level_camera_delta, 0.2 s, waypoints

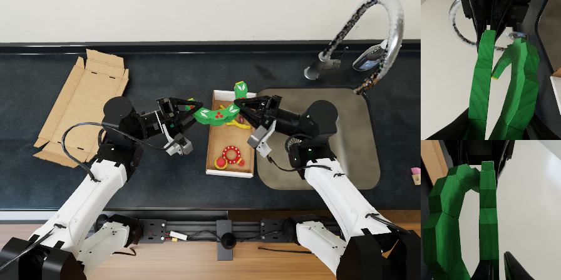R 67 521 231, -93 1 37, 4 -99 14, 11. L -37 529 225, 92 11 37, -6 99 -15, 39. Camera 780, -1 96 26, 100 1 0

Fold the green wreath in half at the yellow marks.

R500503504500502500489 L500495501501499499492
